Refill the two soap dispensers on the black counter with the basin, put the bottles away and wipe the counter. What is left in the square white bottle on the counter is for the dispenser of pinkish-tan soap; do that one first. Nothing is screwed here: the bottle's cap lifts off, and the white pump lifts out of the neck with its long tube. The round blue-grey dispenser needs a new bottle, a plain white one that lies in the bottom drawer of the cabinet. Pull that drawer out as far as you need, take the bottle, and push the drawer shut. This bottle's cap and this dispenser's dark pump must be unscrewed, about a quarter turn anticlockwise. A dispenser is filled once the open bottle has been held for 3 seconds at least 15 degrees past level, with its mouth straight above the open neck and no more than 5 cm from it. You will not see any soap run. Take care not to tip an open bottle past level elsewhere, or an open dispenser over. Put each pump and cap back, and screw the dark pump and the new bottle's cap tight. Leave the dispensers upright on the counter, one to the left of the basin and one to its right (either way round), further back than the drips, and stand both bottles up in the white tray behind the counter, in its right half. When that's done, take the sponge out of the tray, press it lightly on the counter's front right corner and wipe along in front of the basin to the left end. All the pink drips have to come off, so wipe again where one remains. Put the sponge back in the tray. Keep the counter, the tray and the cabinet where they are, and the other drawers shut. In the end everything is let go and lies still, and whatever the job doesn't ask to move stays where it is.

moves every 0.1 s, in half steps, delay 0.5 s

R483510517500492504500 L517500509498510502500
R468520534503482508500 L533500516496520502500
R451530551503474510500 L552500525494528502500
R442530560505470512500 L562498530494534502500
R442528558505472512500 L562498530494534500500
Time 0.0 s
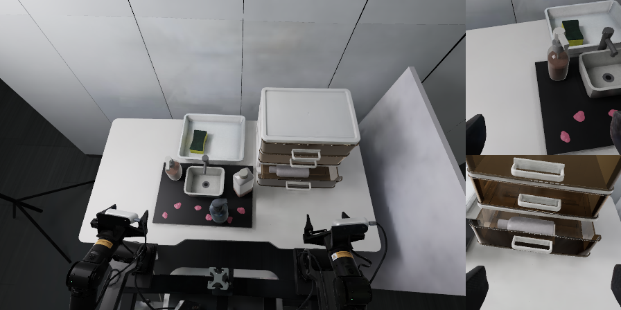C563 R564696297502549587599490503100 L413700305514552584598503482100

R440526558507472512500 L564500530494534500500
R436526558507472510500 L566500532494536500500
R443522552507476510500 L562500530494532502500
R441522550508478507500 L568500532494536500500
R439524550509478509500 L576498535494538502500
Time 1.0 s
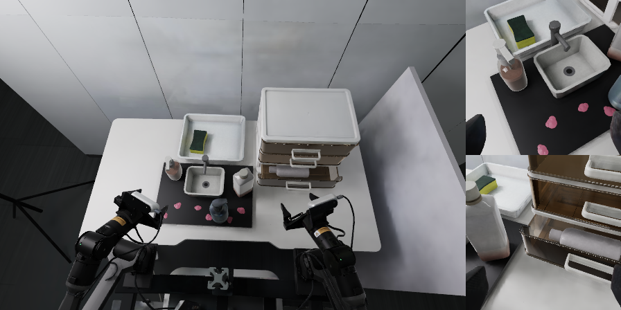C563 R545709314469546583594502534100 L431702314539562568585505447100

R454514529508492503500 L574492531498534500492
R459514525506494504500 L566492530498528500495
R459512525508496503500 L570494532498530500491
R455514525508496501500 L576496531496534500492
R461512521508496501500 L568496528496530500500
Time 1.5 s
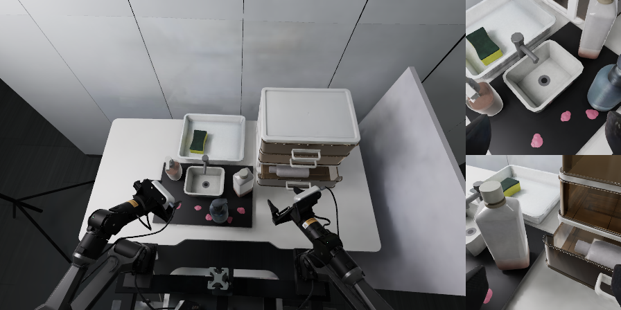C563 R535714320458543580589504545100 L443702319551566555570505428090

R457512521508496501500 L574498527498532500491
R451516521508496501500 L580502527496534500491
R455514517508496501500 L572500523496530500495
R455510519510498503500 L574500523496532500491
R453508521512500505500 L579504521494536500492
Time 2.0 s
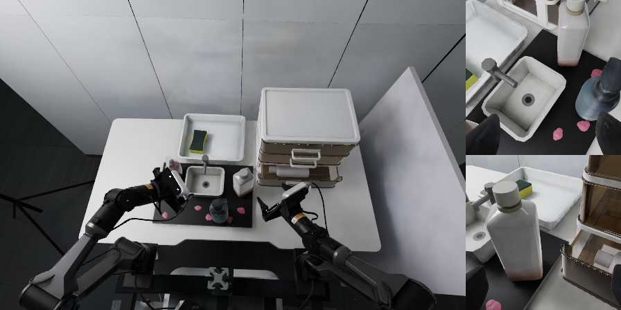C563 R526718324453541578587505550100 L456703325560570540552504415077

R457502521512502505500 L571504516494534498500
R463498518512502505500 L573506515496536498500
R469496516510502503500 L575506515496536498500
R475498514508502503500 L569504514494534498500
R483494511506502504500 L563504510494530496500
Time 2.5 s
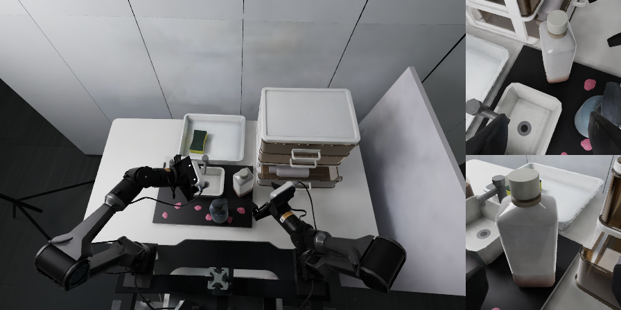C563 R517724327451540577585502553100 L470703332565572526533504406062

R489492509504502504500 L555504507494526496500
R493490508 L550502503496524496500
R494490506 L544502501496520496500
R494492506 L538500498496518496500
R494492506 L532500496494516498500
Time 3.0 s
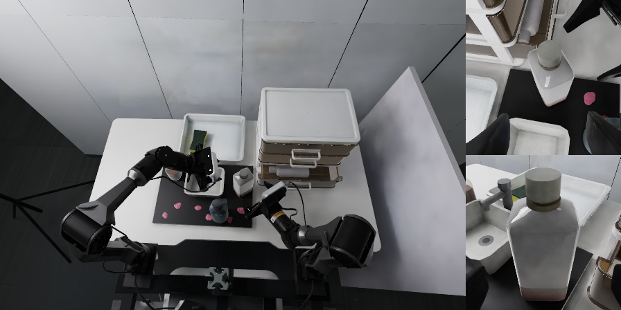C563 R512726329451537579585500552100 L483705339568572511511504401061

R496494504 L528500494494514498500
R498496504 L526500494496512498500
L524500494496512498500
L526500494496512496500
L520500493496510498500
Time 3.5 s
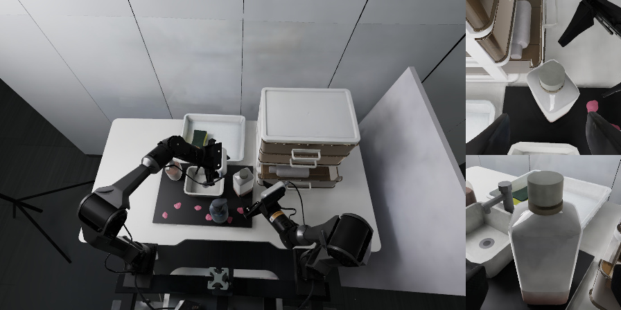C563 R511726329451536580585501552100 L491707342570572501498503400061

L515500489496506498500
L511498487496504498500
L509498487496504498500
L507498490496504498500
L507498490496504498500
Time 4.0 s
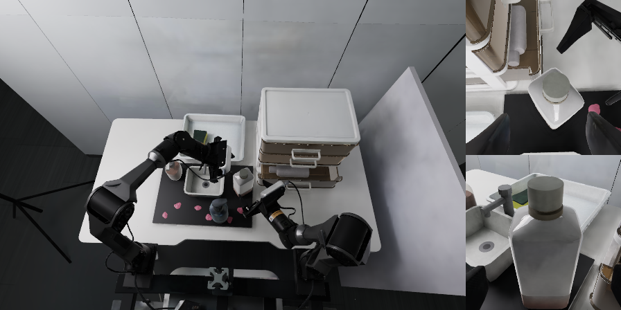C563 R510725330451535580586500552100 L494707343570572497493502400061

L507498490
L506498494
L504498496
hold
hold
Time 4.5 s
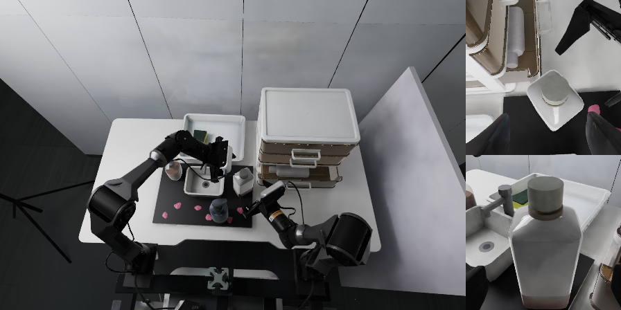C563 R510725330451535580586500552100 L495707343569572495491502400061

hold
R487504515 L512512497
R476510530502500500500 L524524494
R480508527 L522522497
R480506527 L522524501
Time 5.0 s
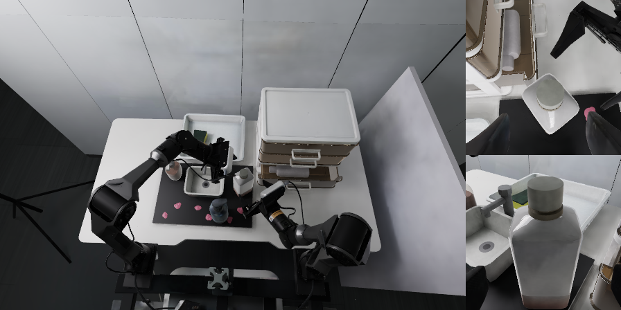C563 R510725330451535580586501552100 L496707342570571493490501401061

R484508527 L520526503
R482508529 L520528503
R485506523 L516524503
R489504519 L512520503
R491504515 L508518503
R491506515 L508518503
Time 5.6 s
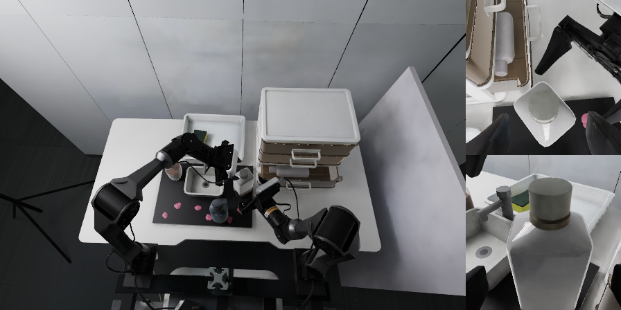C563 R507727334451534580586500552100 L500710340570571491487500401061

R491506515 L508518503
R493504516 L508518503
R493502514 L506518506
R497502508 L504514506
R498502504 L500510506
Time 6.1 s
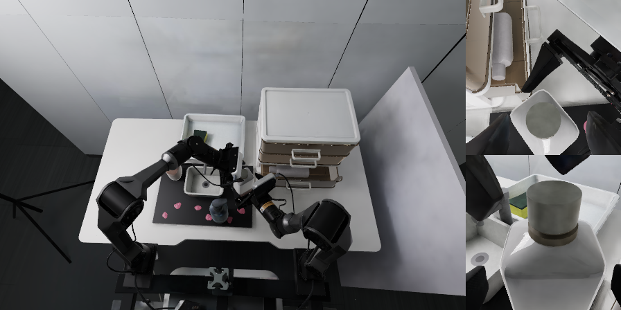C563 R504729339451534580586500552100 L503713339570571491488500401061

L498508506
L498506506
R500498502502500502492 L498506506
R502498502502500502492 L498506504
R502498500500500502485 L498506504
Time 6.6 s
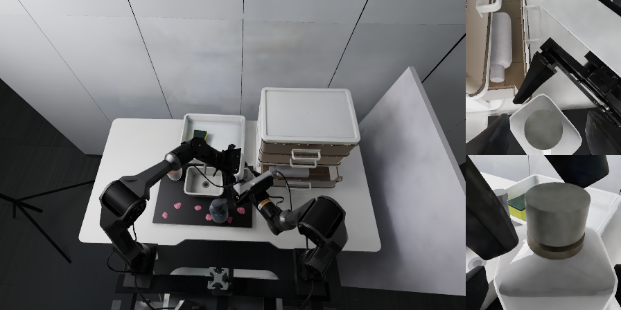C563 R502730341451534580586500552100 L505715339570571491488500401061

R502500500500500500485 L498504502
R502502498500500498485
R502502498500500498485
R502502498500500498485
R502502498500500498485
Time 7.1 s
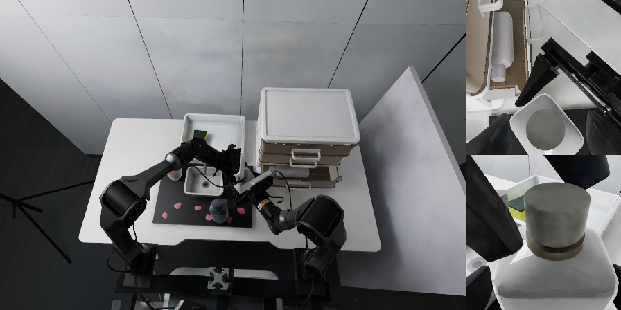C563 R502730341451533581586500552090 L505715339570571492488500401061

R500502498500500500485
R502502498500500500492
R502500498500500500492
R502502500500500500492 L500500500500502500492
R500500498 L500500500500502500492
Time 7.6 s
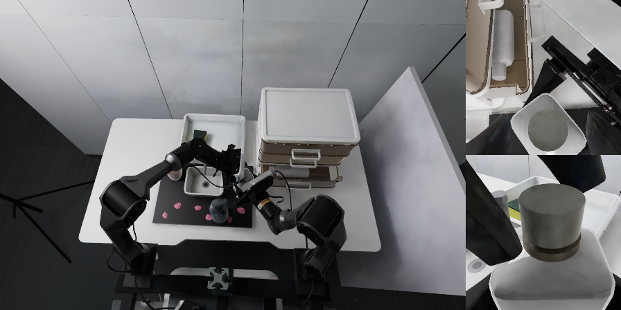C563 R502730341451533581586501552067 L505716339570571493489500401061

R500500498 L500500500500502500485
L500500500498500500485
L500500500498500500485
L500500502500500500485
L500498502500500500485
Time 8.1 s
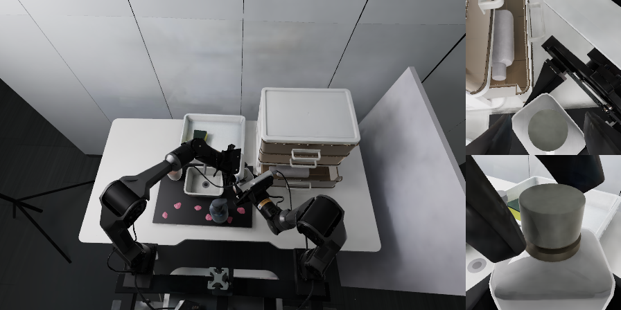C563 R502730341451533581586501552067 L505716339570571493489500401055

L500498502500500498485
L500498502500500498485
L500498502500500500492
L500498502500500500492
L500498500500500500492
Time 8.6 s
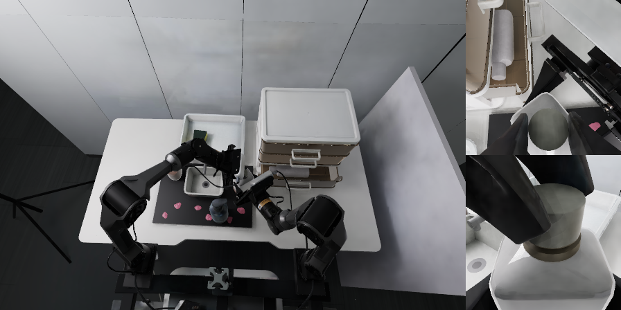C563 R502730341451533581586501552067 L505716339570571492489500401031

hold
hold
hold
hold
hold
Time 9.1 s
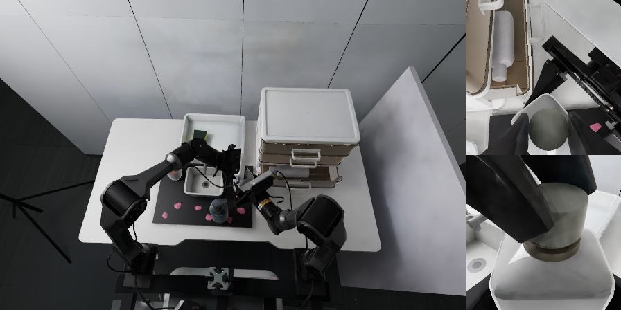C563 R502730341451533581586501552067 L505716340570571492489501401031

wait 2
L498476500
L498452500
L494444498502498500490
L488444497504494502490
L470460496508484503490
L454476495511476509490
L437500494513468511490
L432516496515462513490
L426530497519460511490
L424538497521458509490
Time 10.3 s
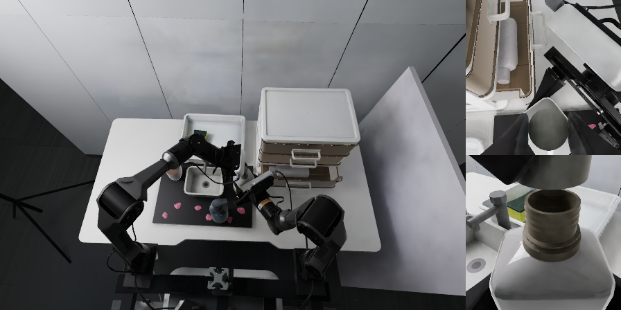C563 R502730341451533581586501551067 L504708340570571494491501400031

L442528500516468507490
L442528500516470505490
L438532500518470503490
L440532500518470503490
L436534500518472501490
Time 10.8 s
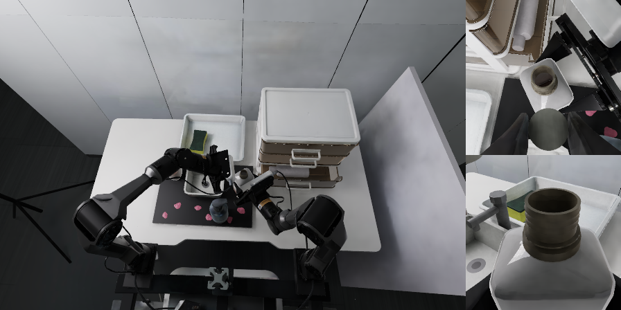C563 R502730341451533581586501551067 L491709337562577514513508401031

L434534500518472499490
L428538501518472497490
L426540501518474495490
L426538501518476493490
L426536503515476491490
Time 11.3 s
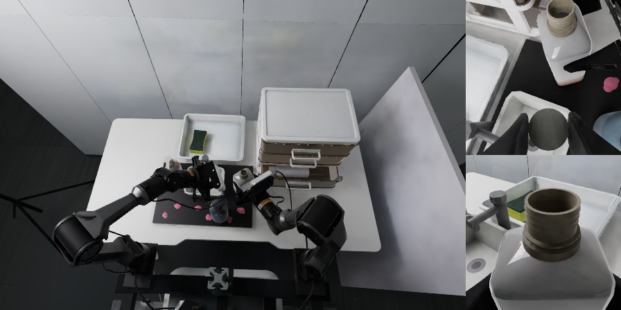C563 R502730341451533581586501551067 L477717336553578534533517407031

L450522505514484493490
L450522503511486491490
L442524504511486491490
L428534503511484489490
L450522501507490492490
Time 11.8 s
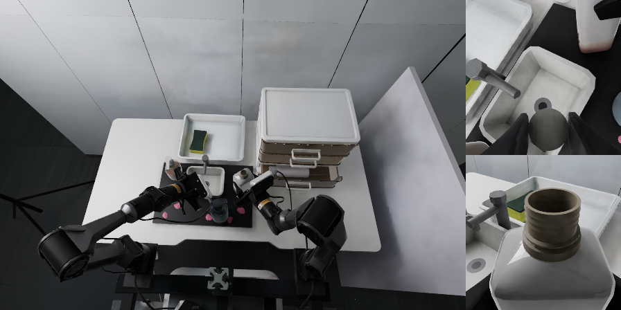C563 R502730341451533581586501551067 L462726334545574549550524417031

L456522499503494488490
L452526495501494488490
L455528493499494488490
L457540491493496486490
L456548495489496485490
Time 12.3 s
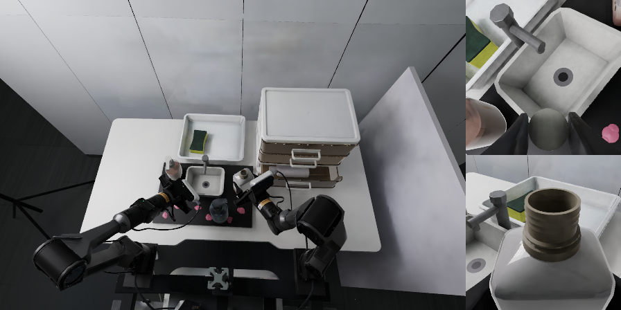C563 R502730341451533581586501551067 L448733335539570559563527427031

L468558498481500479490
L484558499479504477490
L498542498483506481490
L506528506487506483490
L511524509489508485490
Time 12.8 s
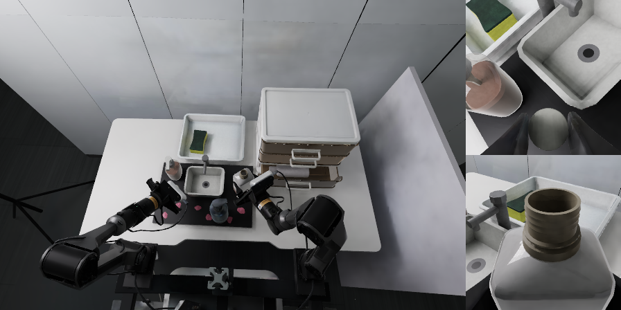C563 R502730341451533581586501551067 L436739336538568562571522433031

L512516505493506486490
L512514501497506490490
L512514499502504494490
L512510499504504496490
L508508501
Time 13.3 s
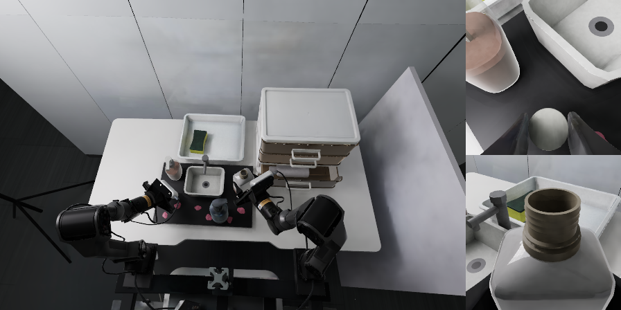C563 R502730341451533581586501551067 L431750337544572553573505432031

L508510497
L510512495
L510512493
L510514493
L509512491
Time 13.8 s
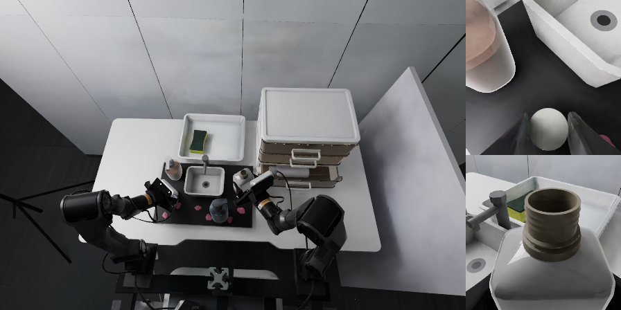C563 R502730341451533581586501551067 L431754338547572550572501431031

L509506491
L509502491
L509500491
L509498491
L509498491
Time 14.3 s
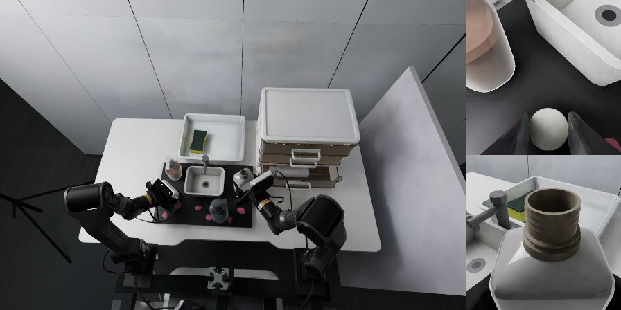C563 R502730341451533581586501551067 L431757338548572551572501431031

L509498491
L507498492
L506500496
L502500498
hold
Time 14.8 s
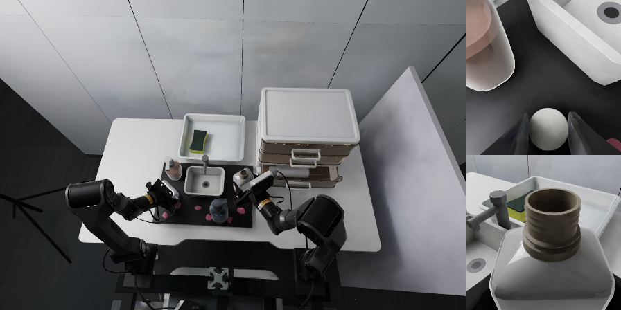C563 R502730341451533581586501551067 L431757338548572551572501431031

hold
hold
L500500500500502500526
L500500500500502500526
L500500498500502500517
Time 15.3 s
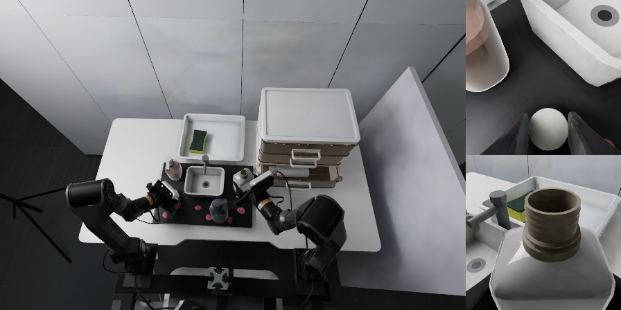C563 R502730341451533581586501551067 L432757337549571551572500430031

hold
hold
hold
hold
L491486491
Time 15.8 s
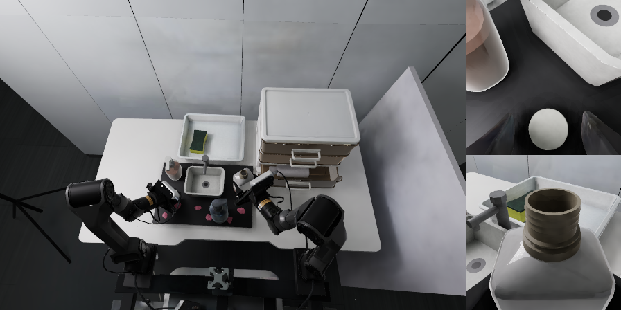C563 R502730341451533581586501551067 L432757337549571551572500430054

L481472481
L477456479500492504500
L477450477499484508500
L485448491501472510500
L492446506503464512500
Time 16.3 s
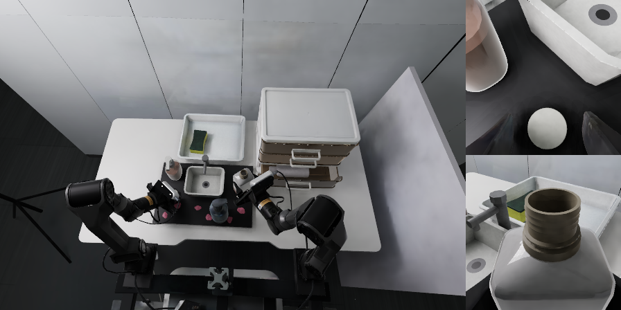C563 R502730341451533581586501551067 L432757337550571551571500430055

L497444518503458510500
L496442526503454508500
L494436532498454504500
L494430534494456502500
L494426532490458501505
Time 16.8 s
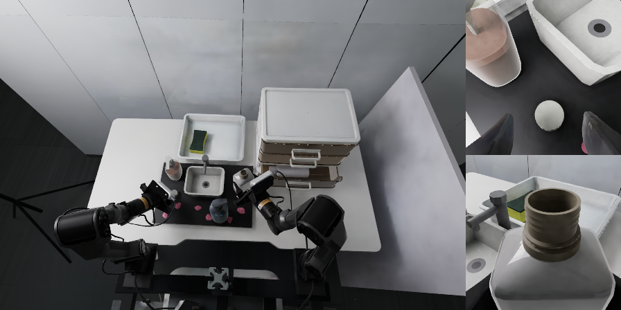C563 R502730341451533581586501551067 L430747335544570556576505435055

L495444520488470499505
L499442518484474497500
L506438524476476496500
L508428536468474496500
L506450536466478496500
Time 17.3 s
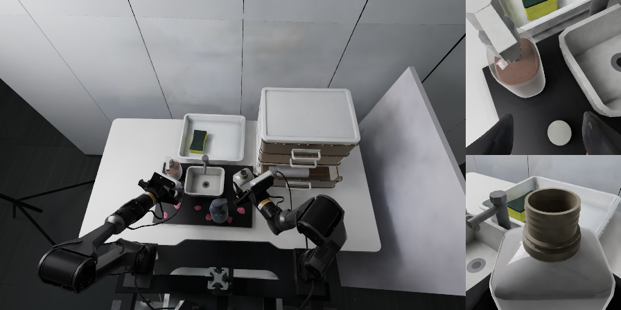C563 R502730341451533581586501551067 L430735340523572565589511456056

L504480528468486498500
L499498520474490500500
L499502516480494499500
L501498510486494499500
L501498508488496499500
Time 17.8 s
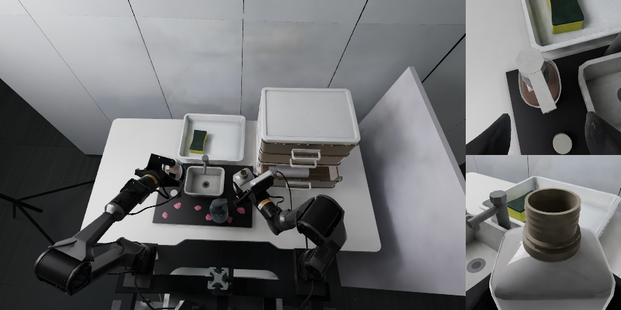C563 R502730341451533581586501551067 L430722347512580559596506473059

L499500508488496499500
L499502510488498499500
L499504512488498499500
L501500508490498499500
L502498502494498498500
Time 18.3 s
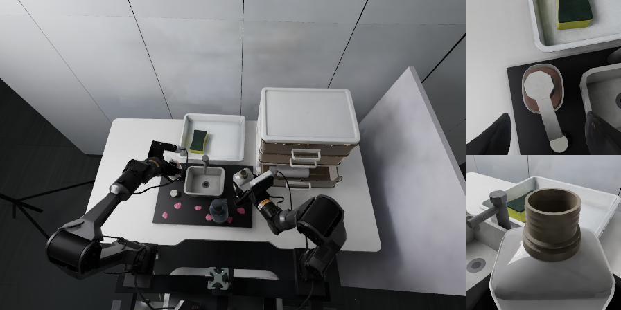C563 R502730341451533581586501551067 L430721352508588548598503478059

L502496498
L504496498
L504496498
L504496496
L504496498
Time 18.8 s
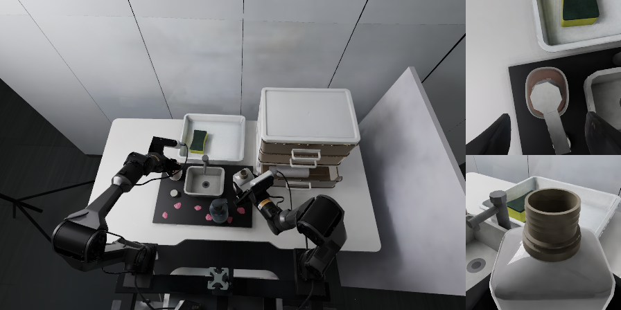C563 R502730341451533581586501551067 L429723354507590542598502479059

L502496498
hold
hold
hold
hold
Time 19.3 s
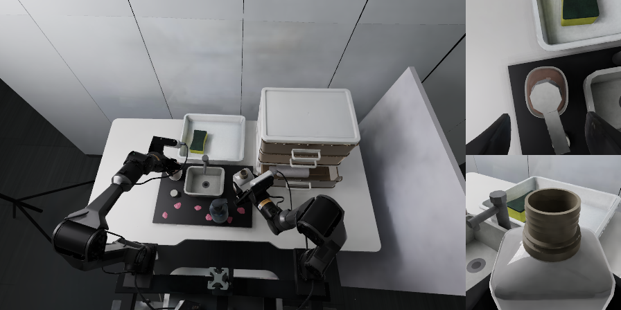C563 R502730341451533581586501551067 L429723354507591541598501479059

L501514508
L501528516
L501526516
L503530518
L503532516
L501534516
L501528512
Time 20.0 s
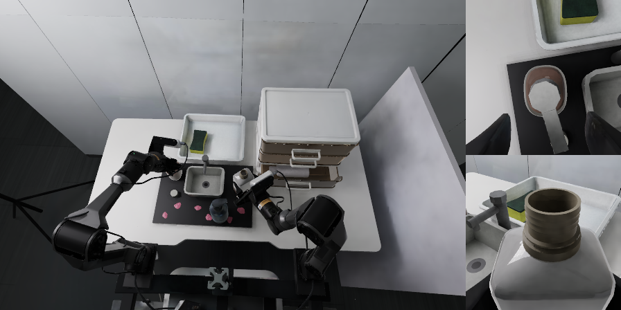C563 R502730341451533581586501551067 L430723354508591541598501480059

L501524510
L501522508
L501524508
L501524508
L501522508
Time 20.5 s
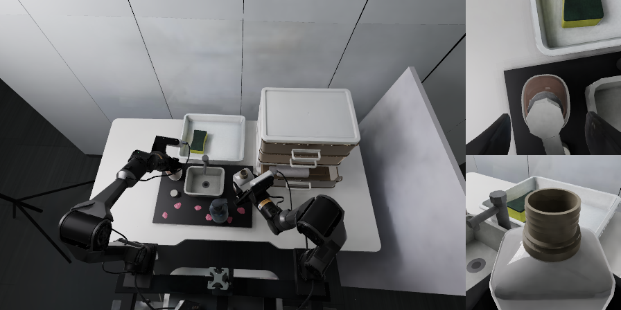C563 R502730341451533581586501551067 L430728358508591541598501480059

L498516506
L498510502
L498508500
L498508500
L498508500502500500492
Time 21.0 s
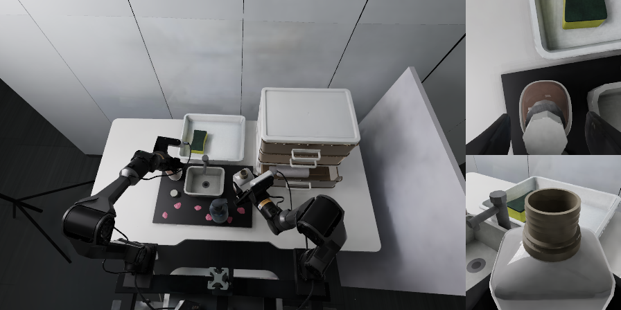C563 R502730341451533581586501551067 L431731359508591541598500480059

L498506500502500500492
L498504500502500500485
L498502500500500500485
L500500500500500500485
L500500500500500500485
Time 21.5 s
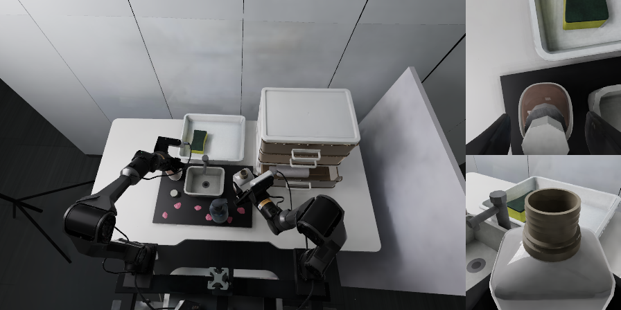C563 R502730341451533581586501551067 L431732360508591541598500480058

L500500500500500500485
L500500500500500500485
L500500500500500500492
L500500500500500500492
L500500500500500500492
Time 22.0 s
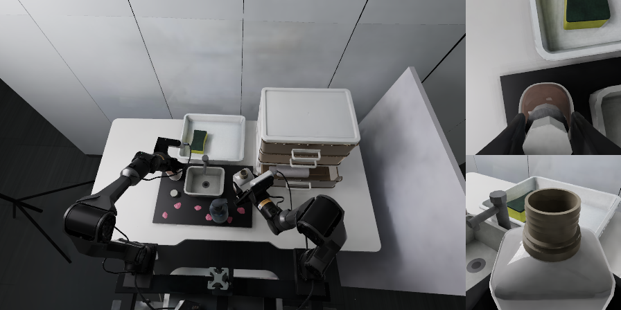C563 R502730341451533581586501552067 L430733360508591541598500480034

hold
hold
hold
R500482500 L500474500
R500464500 L500448500
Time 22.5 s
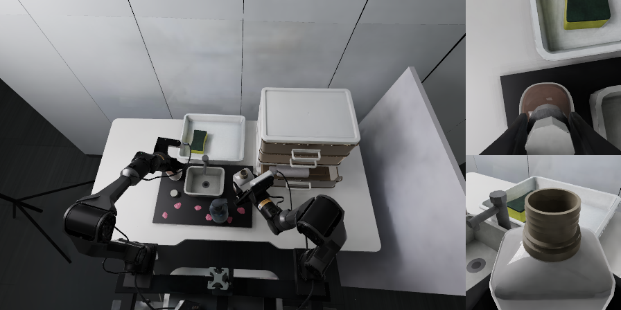C563 R502730341451533581586501552067 L430733360508591541598500480032

R497442508502498498490 L500422500
R489422519508498499490 L500404498
R471408542518496499490 L500398498
R458400561526494496490 L502398496
R448410569530492496490 L502404494
R442422570530490494490 L501408492
R451442553526492494490 L501428492
R447458551523490490490 L488432497504494498490
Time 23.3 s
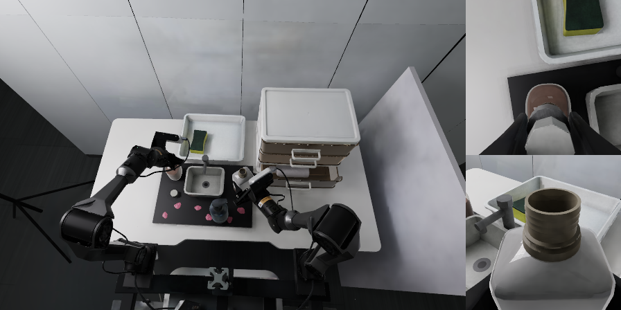C563 R501724341450536579584497554067 L430723360507591541598501480032

R443464556523490488490 L476432504508486497490
R440464558525488488490 L470430508512482497490
R434464558527486486490 L459434513516476499490
R430464559529484484490 L447440515518470499490
R439468552527486486490 L447450515518472499490
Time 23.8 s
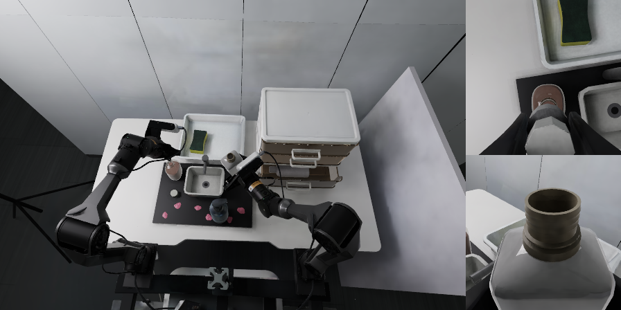C563 R491712353447527580580484558067 L430708361507591541598501481032

R435470548529484484490 L445452518520470499490
R429472547531482482490 L443452522522470499490
R442474536525486486490 L455456521520476499490
R440478532527484484490 L463460518520480499490
R432482530529480480490 L467462516518482499490
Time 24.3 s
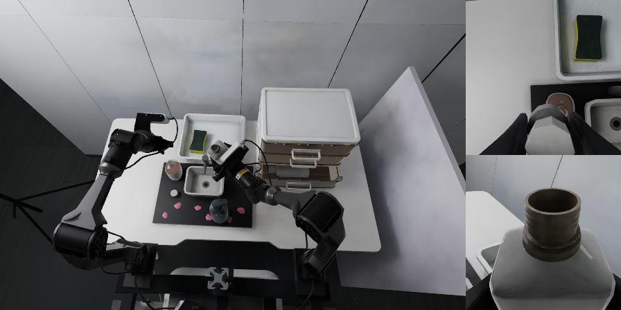C563 R478709363441522578570467563067 L423698363502588548600501494032

R420486527533476476490 L477466512516488499490
R417490523534476474490 L486472507512492499490
R419494517537476476490 L494476504510496499490
R423496515537476476490 L496478502508498499490
R424498509537476476490 L498478502508500499490
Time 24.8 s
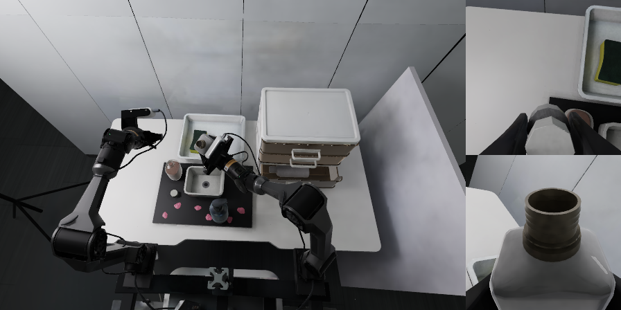C563 R466710370435520573557448564067 L414694366493583555599502511032

R426496505537476478490 L498480502506500500490
R430496504539476478490 L498482502
R436494504537478480490 L498488502
R454486503529484486490 L500492502
R462484502525486488490
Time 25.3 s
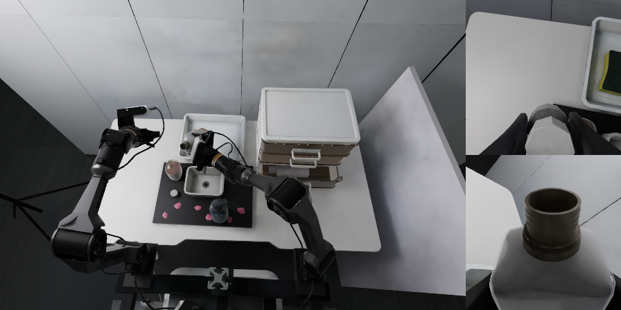C563 R451714374427521565532426560067 L412693367491582557599501515032

R466482502525486490490
R466482502525486490490
R474480502520490495490
R478478501518490497490
R478478501520490495490
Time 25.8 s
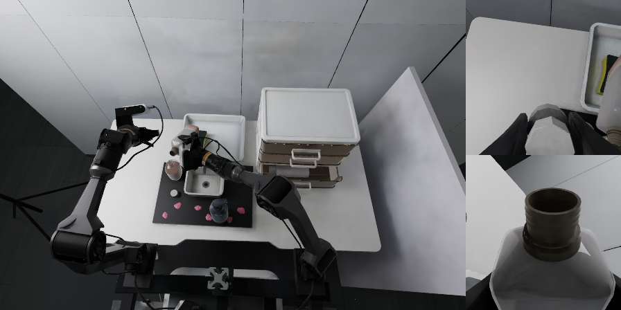C563 R440720375421523558509412546067 L412690368491580559599500515032

R478478503520490495490
R480478503520492495490
R484478503518492495490
R484478503518492495490
R486474503514494497490
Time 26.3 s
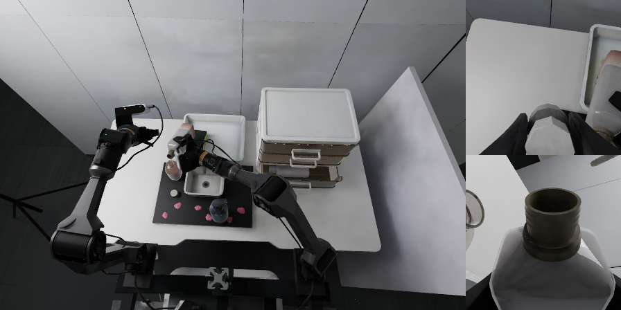C563 R436723375419524554497407536067 L412690368491580559599500515032

R490470503510496501490
R492468503506498506490
R492466503506498508490
R492466504504498508490
R492466504504498508490
